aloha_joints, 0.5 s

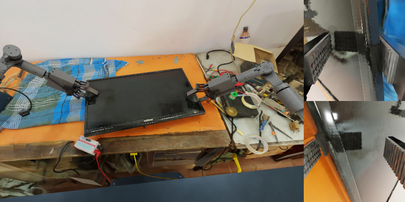R joints -83 64 97 -90 92 81 -162, 504 -262 48, 10 76 -64, 10 63 77, 69. L joints 41 73 -75 -57 -88 85 165, 558 246 62, -7 -75 -66, 6 65 -76, 48. Torso joints 26. Base. Head -6 53. Camera 61 -5 634, 60 -6 -80, -10 -100 1
[0.713, 1.278, -1.316, -1.000, -1.542, 1.477, 2.871, 0.59, -1.453, 1.118, 1.689, -1.565, 1.605, 1.414, -2.835, 0.86, 0.026, 0.000, 0.000, 0.000, -0.099, 0.919]

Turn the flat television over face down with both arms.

[0.713, 1.278, -1.316, -1.000, -1.542, 1.477, 2.871, 0.47, -1.442, 1.113, 1.650, -1.564, 1.609, 1.378, -2.836, 0.88, 0.026, 0.000, 0.000, 0.000, -0.099, 0.918]
